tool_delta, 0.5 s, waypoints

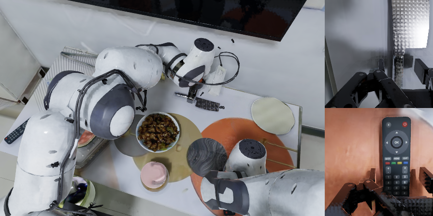R 240 928 127, 1 98 -18, -100 0 -6, 68. L 137 932 544, -1 100 -1, -33 -1 -94, 50. Camera 951, 0 89 46, 100 0 0

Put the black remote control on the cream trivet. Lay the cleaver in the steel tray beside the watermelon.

R499499508500499500456 L501499508501500500455
